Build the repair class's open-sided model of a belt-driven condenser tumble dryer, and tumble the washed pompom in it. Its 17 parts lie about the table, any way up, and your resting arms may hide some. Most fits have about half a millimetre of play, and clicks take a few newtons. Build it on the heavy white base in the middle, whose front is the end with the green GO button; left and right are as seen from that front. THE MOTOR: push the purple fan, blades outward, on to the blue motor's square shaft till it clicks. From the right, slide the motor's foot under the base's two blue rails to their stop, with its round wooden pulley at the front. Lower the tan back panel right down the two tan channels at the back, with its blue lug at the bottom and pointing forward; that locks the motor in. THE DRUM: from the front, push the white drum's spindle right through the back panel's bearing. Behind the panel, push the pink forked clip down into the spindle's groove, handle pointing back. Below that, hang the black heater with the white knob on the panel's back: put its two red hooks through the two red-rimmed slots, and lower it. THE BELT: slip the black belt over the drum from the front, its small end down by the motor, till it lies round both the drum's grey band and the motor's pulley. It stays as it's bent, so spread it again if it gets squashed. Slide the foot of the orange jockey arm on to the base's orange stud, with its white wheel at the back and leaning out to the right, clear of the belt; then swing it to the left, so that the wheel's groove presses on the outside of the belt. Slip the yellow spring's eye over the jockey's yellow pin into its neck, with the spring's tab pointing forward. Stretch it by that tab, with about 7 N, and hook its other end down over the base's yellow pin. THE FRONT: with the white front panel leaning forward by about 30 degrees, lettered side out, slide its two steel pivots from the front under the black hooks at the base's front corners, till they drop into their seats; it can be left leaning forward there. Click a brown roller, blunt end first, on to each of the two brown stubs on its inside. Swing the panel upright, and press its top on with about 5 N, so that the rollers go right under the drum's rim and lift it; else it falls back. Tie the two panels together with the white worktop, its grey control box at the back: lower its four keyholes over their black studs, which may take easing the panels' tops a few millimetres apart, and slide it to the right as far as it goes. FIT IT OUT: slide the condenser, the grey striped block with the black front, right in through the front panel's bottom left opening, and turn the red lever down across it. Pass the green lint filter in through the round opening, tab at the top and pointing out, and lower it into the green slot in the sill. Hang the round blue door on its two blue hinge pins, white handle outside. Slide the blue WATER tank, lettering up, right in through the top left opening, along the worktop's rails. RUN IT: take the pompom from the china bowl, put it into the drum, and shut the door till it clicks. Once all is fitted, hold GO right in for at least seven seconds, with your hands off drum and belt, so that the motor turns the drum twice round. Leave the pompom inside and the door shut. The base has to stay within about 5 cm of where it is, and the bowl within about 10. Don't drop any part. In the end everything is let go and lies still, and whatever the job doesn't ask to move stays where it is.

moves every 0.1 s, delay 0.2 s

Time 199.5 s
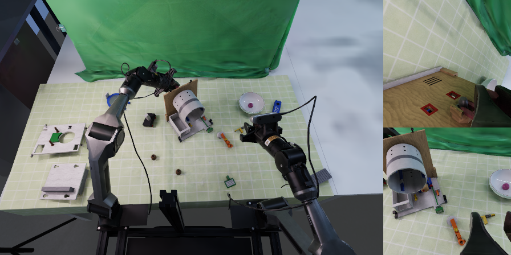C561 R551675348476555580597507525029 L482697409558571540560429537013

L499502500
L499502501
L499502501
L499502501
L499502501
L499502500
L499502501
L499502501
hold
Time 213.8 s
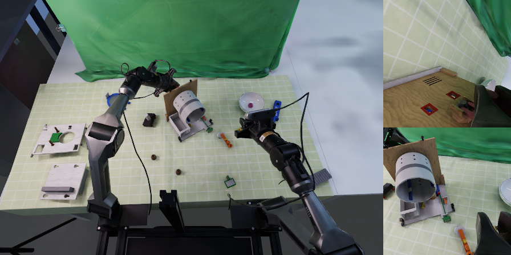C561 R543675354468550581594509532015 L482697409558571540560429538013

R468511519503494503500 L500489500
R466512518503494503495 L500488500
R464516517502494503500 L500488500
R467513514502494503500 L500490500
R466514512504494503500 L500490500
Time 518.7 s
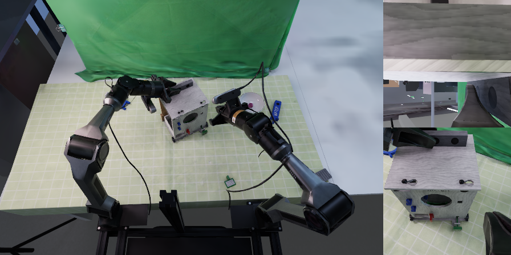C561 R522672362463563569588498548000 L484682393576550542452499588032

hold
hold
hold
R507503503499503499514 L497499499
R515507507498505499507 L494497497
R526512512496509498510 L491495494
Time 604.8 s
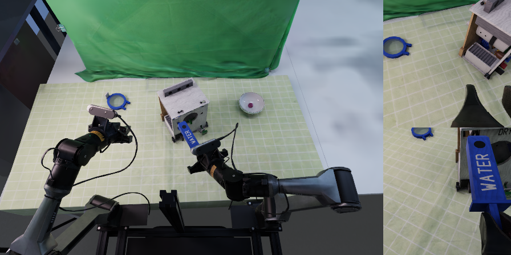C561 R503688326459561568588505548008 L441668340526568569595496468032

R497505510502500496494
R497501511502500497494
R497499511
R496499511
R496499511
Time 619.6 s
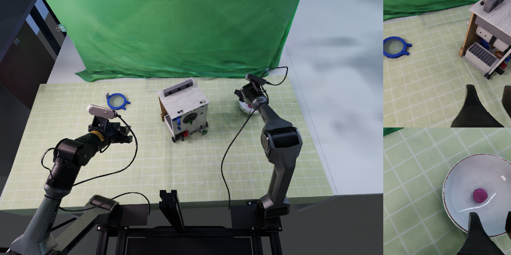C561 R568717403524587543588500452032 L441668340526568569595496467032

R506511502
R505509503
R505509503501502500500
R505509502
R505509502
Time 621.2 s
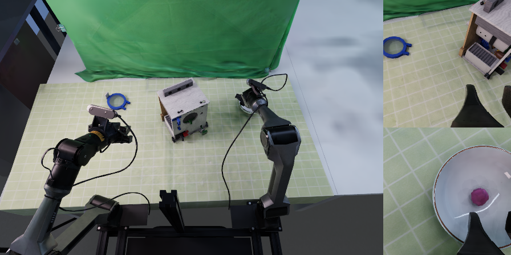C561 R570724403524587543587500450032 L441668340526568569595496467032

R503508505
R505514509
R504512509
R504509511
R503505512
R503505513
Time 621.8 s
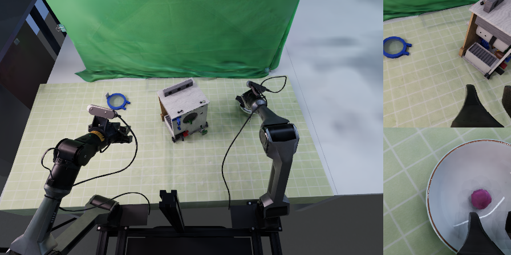C561 R572730405525588541587499450032 L441668340526568569595496467032

R502504511
R501501508
R501500508
R501500508
R501501509
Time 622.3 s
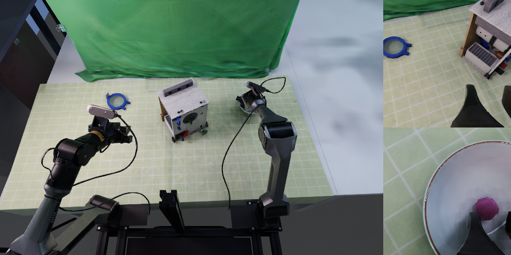C561 R573733407525588541587499450032 L441668340526568569595496467032

R501502509
R501500508
R501498506
R500496505
R499496504
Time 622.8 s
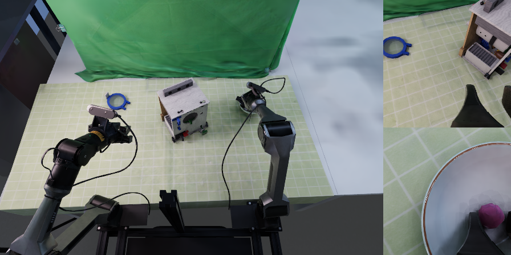C561 R574736409525587542587499450032 L441668340526568569595496467032

R499496504
R499496504
R499497503
R500497502
hold
hold
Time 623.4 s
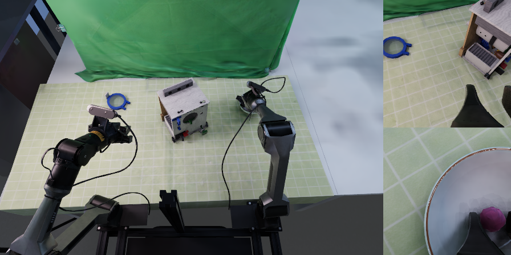C561 R574735409525587543587500450032 L441668340526568569595496467032

hold
hold
hold
R500500499500500500486
R500500499500500500486
R500500499500500500492
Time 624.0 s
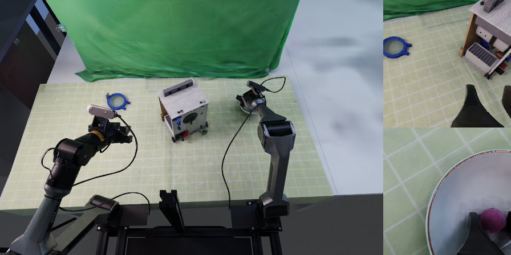C561 R574735410524587543587500450026 L441668340526568569595496467032

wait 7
R499497500
R499493500
R499485500
R499476500
R499469500
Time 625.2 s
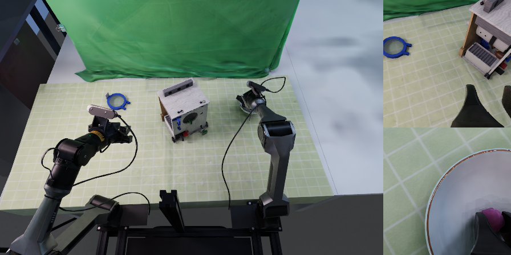C561 R574734409525587543587500450019 L441668340526568569595496467032

R499466501
R498460502503500501500
R496455503505499502500
R492443504509497503500
R488434505513496503500
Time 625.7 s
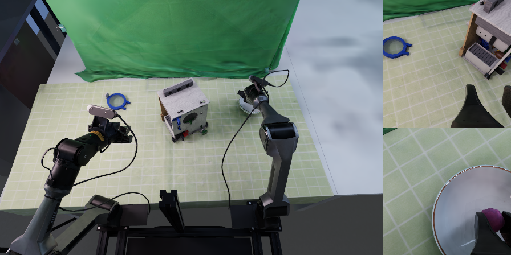C561 R573722410524586545587501450019 L441668340526568569595496467032

R482429504516493503500
R476429503517491503500
R468431501518488504500
R462434499519486504500
R456438495519484504500
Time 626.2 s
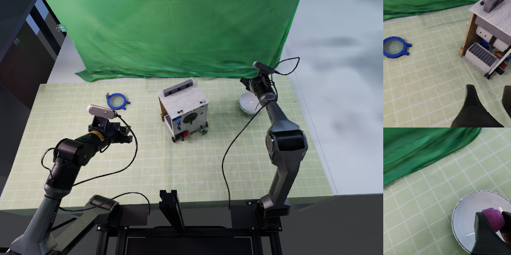C561 R568695411517576563590514459019 L441668340526568569595496467032

R454443492518483504500
R451448488518482503500
R450452486518481503500
R448456483518481503500
R448458480518480503500
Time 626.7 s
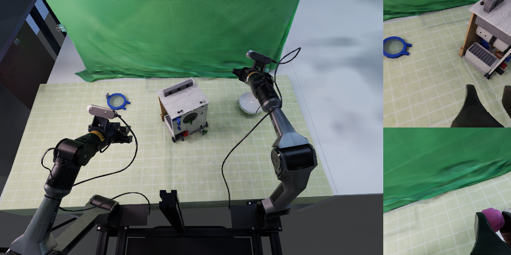C561 R551673408498558581596525485019 L441668340526568569595496467032

R452464479517482503500
R456469479516484502500
R463474482513487502500
R465476480512487502500
R465477477512487503500
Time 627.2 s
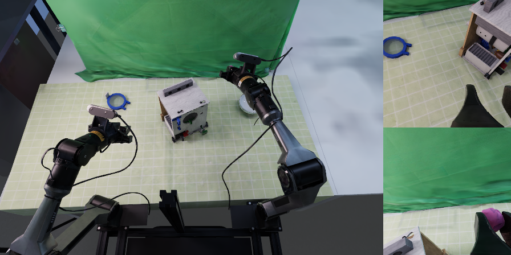C561 R533660400476540589595528513019 L441668340526568569595496468032

R468479478512488503500
R467482475512488502500
R467484472512488502500
R470486473512489502500
R471487471514489503500
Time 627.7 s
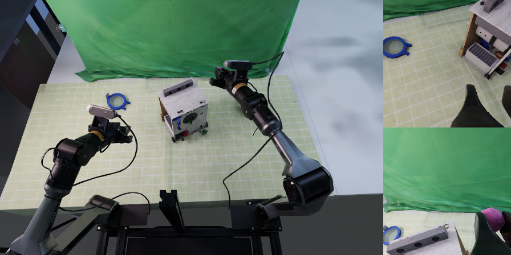C561 R521654390460527588591527533019 L441668340526568569595496468032

R471489469516489504500
R474490470515489504500
R476499470514491503500
R478508469514493502500
R480515468515495500500
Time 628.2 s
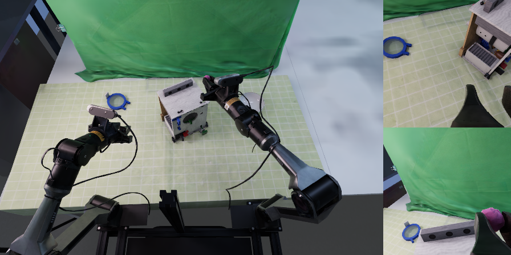C561 R510653379447510584584521550019 L441668340526568569595496468032

R488510478511497501500
R492514484508499499500
R493521486505499497500
R493531486504500496500
R494524491502500497500
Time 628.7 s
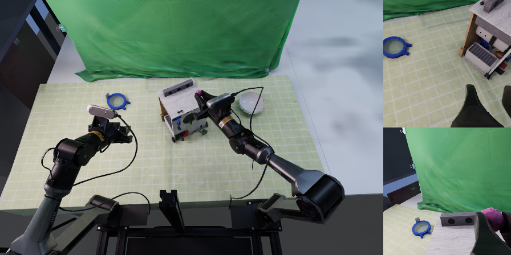C561 R504662369443501582581513557019 L441668340526568569595496468032

R495528495500500495500
R495534497498500494500
R495542496497500492500
R496532497498501494500
R497532498497501494500
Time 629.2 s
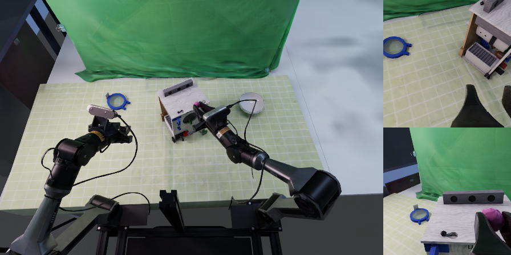C561 R503675365442506581582507557019 L441668340526568569595496468032

R497535499496501493500
R497540499495500493500
R497533499496500494500
R498528499497500495500
R498524499497500495500
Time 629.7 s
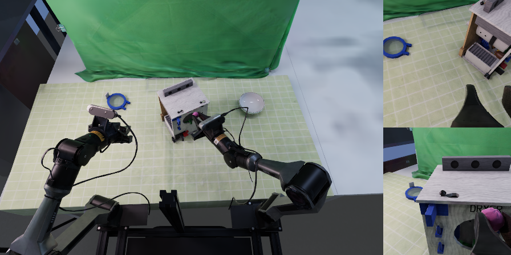C561 R503689364444517581582503557019 L441668340526568569595496468032

R499522499497500495500
R499520499497500496500
R499518500497500497500
R499515500498501497500
R499513500
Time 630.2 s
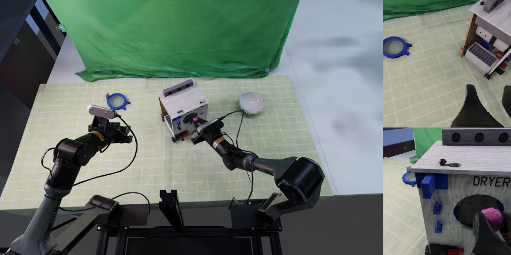C561 R503697363445523580582500557019 L441668340526568569595496467032

R499512500499500498500
R499511500498500498500
R499511500
R498509499
R498508500
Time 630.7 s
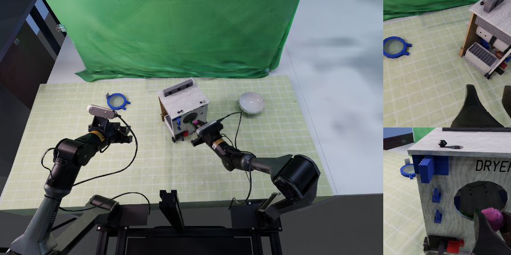C561 R503701363445526580582499557019 L441668340526568569595496467032

R498505500
R499503500
R498502500
R498502500
R499502500
hold
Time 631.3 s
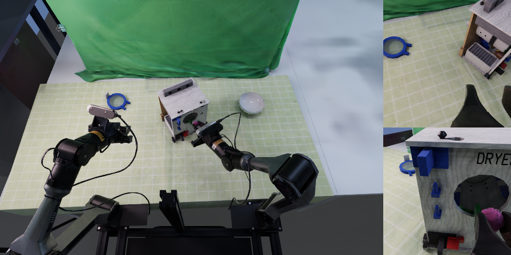C561 R503702363446527579582499557019 L441668340526568569595496467032

hold
hold
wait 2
R494503509
R487506519
R488503517
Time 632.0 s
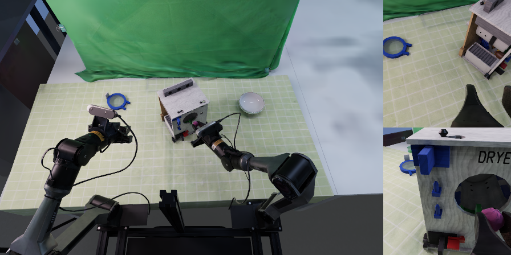C561 R502703363446528579582499557019 L441668340526568569595496467032

R487500518501500500500
R489499519
R489500520
R493500515
R495500513
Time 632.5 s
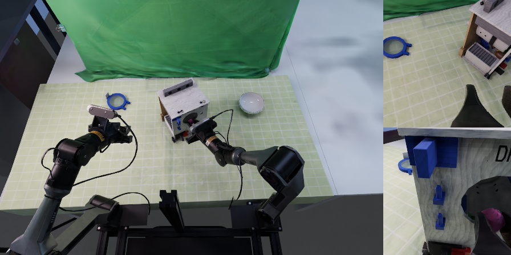C561 R496706370445528579582498557019 L441668340526568569595496467032

R496500512
R496501512
R497500509
R497500509
R497501509
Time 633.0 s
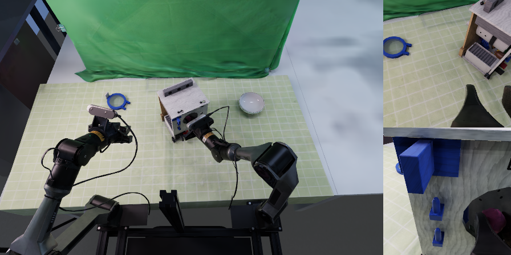C561 R494707373445528579582498557019 L441668340526568569595496467032

R497501510
R497501510
R498500508
R499498506
R501498505
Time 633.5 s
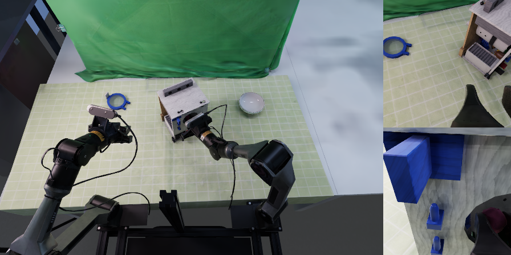C561 R492708375445528579582498557019 L441668340526568569595496467032

R501497504
R501497504500501500510
R501498504500501500510
R501498503500501500506
hold
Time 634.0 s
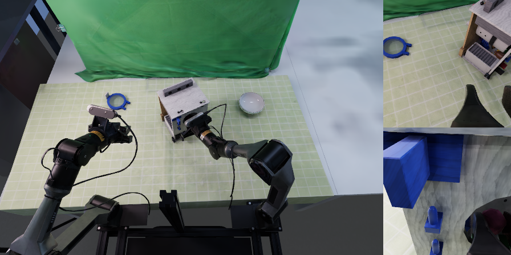C561 R493708376446528579582498557027 L441668340526568569595496467032

hold
hold
hold
hold
hold
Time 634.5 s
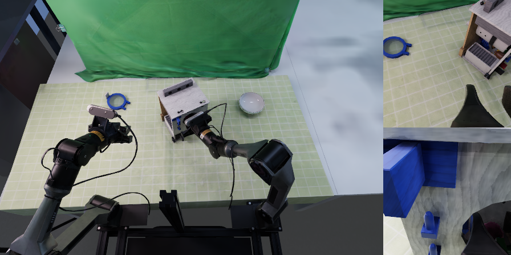C561 R493708377446528579582498557028 L441668340526568569595496467032

hold
R501498497 L499500508499500502500
R503497494 L499500517498500503500
R506497489 L497500530498500505500
R509496485 L496500538498501505500
R510495485 L496499540498502505500
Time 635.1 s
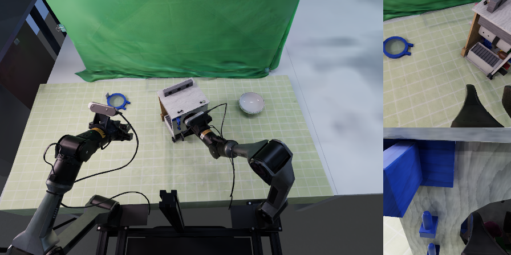C561 R494708376447529580583499556028 L441669344523570567595499468032

R509493484 L494501542498502505500
R509492483 L492503542499502505500
R509493484 L491504541499502505500
R510492484 L489505540499502504500
R510492484501500500500 L487506540499501504500
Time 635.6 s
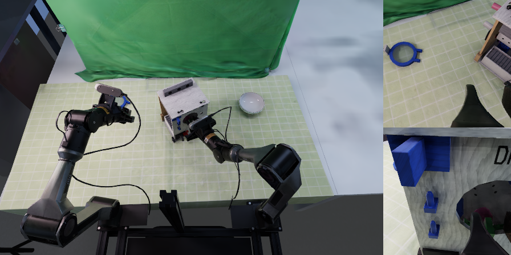C561 R498706370447530579583499556028 L438672361519576562594505466032

R510492484 L487508538499501503500
R515488488499501501500 L485510537499501503495
R520485491496501501500 L483511537500502503495
R522484493495502501500 L483512536500502503500
R528482495493503500500 L482513535500501503500
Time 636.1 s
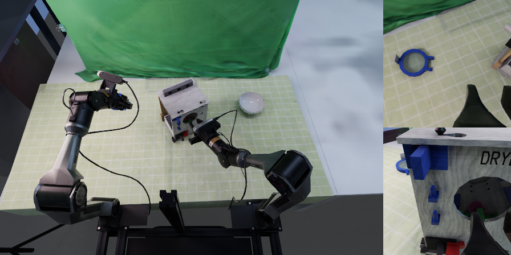C561 R502702366447530579583500555028 L431677377515580559593508464028

R533480495492504500500 L480514534499501502500
R535479495491504500500 L479514532499501502500
R536478494491504500500 L478516531500501502500
R536476493492505499500 L478517529500501502500
R536475493493506499500 L478517529500501502500
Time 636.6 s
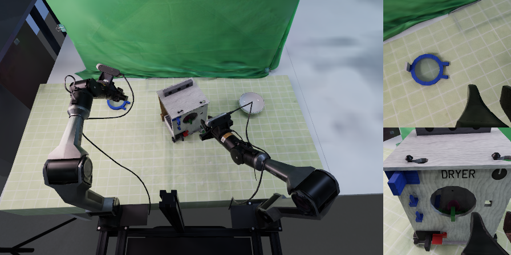C561 R515693364452538579586506550028 L423685390513582555592510463028

R537477490494506498500 L476518528500501502500
R537479487494506498500 L475520527500501502500
R536481485495505498500 L475520525500501502500
R536482483496506498500 L474520523500500502500
R536483481496507498500 L474520522500500501500
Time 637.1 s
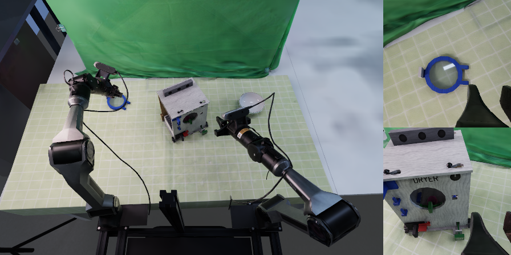C561 R530684360460547579591508541028 L413695401511584553591512461028

R536484480496508498500 L473521521500500501500
R537486478496509497500 L473522520
R536487476496510496500 L473523518500501501500
R533489476496509497500 L475521516
R524492483497507498500 L482513512
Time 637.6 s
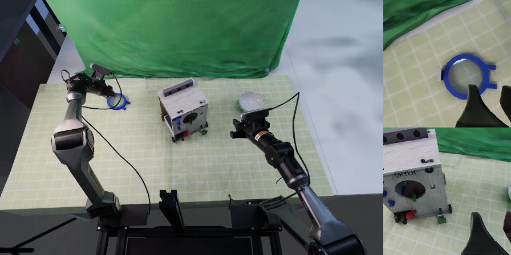C561 R544678352470553579595508531028 L402707408510586550591513460028

R514495491499504498500 L485510510501500501500
R505497496 L486508509
R503497499 L487508508
R502497499 L488507507
R501497499 L490505506501500500500
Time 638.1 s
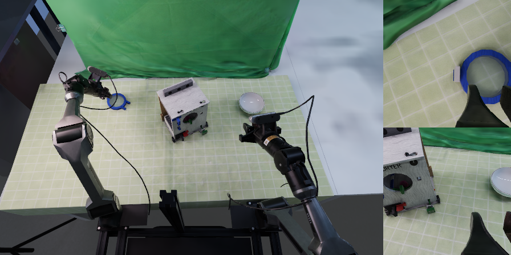C561 R550677348476556579597506525028 L395714412510586549590513459028

R501497499 L491503505
R501498500 L492502505
L493502504
L493502504501500500500
L494501504
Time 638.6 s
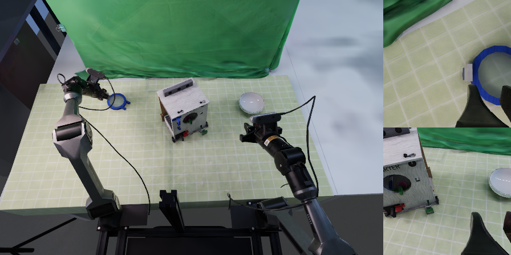C561 R551676348476556580597506525028 L392718413510587549590513459028

L496499503
L498497503
L499496502
L499496502
L499496502
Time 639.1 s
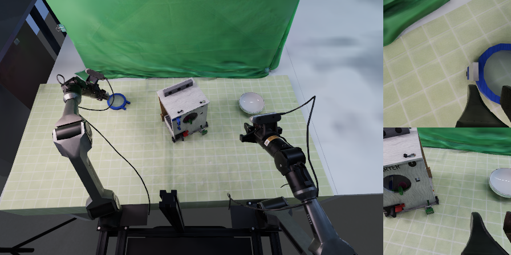C561 R551676348476555580597506525028 L391719414509587549590513459028

L499496502
L499497502
L499498501
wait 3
L500506505
L501512509
L501512508
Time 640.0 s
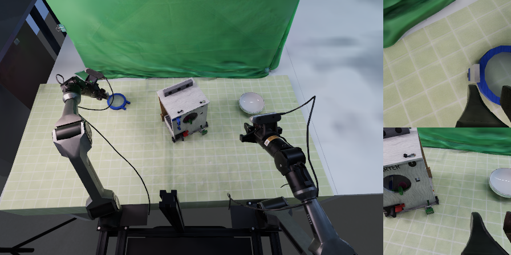C561 R551676348476555580597506525028 L390718414510586550590513459028

L503513508
L503512508501501500500
L503510508
L505509507
L505508506
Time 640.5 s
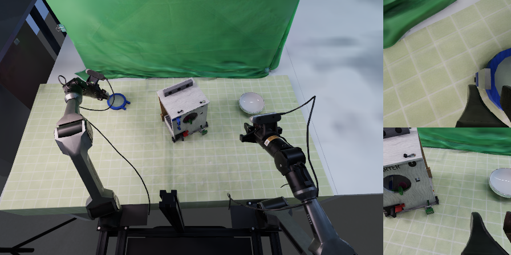C561 R551676348476555580597506525028 L389723417509586551591514460028

L506508506
L506508506
L507508506
L506506504
L506504503
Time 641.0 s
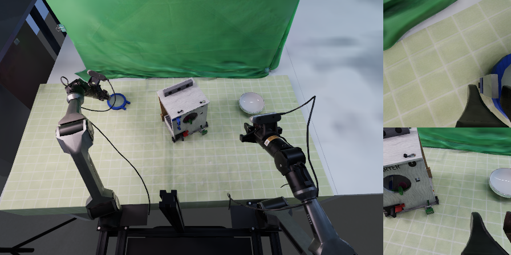C561 R551676348476555580597506525028 L389726419509586551591514460028

L505502502
L505501502
L506501501
L506501501
L505501501
L503501500
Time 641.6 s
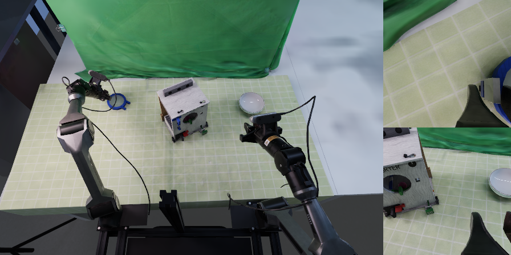C561 R551676348476555580597506525028 L390727420509586551590514460028

hold
hold
hold
L500501499500500500472
L500501500500500500472
L500501500500500500487
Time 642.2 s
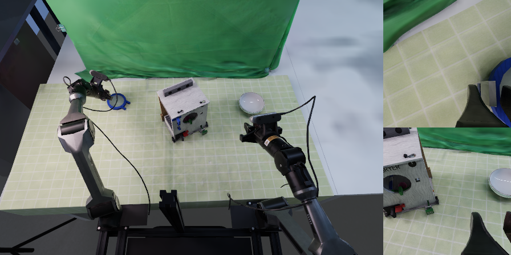C561 R551676348476555580597506525028 L391727420509586551590514459013

L500501499499500500495
L500501499499500500495
L500501499499500500495
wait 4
L500497499
L499493499
L499485499
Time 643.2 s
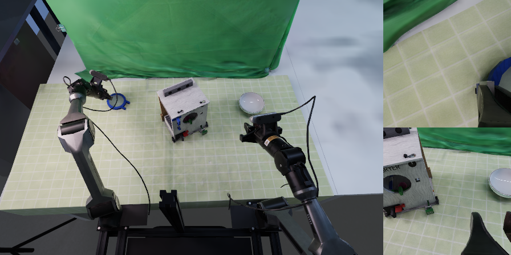C561 R551676348476555580597506525028 L391727420509586551590514460007

L499476500
L500465501502499500495
L501457501
L510445497502497500495
L520436493502495500495
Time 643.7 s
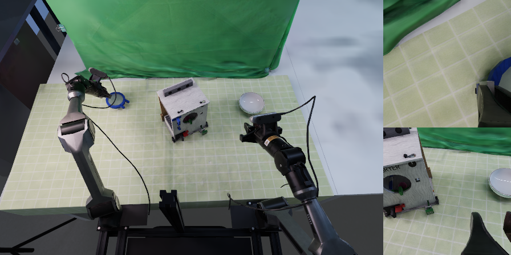C561 R551676348476555580597506525028 L391721420510587549590513459007

L531435487502493500495
L537437482502491499495
L540442476502490499495
L541449471502489498495
L541456466503488498495
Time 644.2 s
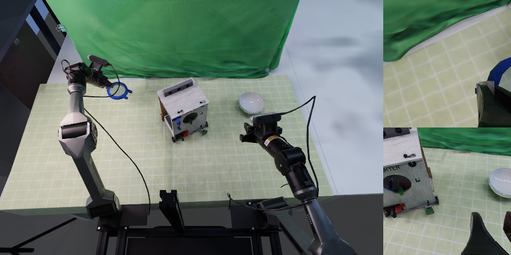C561 R551676348476555580597506525028 L403698416505586550593514467007

L540459463504487497495
L534465464505488497495
L528469466506489497495
L523473469506490497495
L521476469507490497495
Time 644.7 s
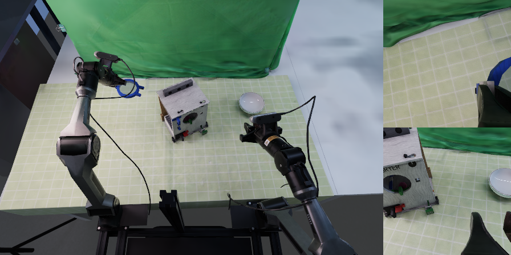C561 R551676348476555580597506525028 L419683401499585553597512481007

L521477468508491496495
L521478467508491496495
L519482466509491495495
L518485464509491495495
L517488464510492494495
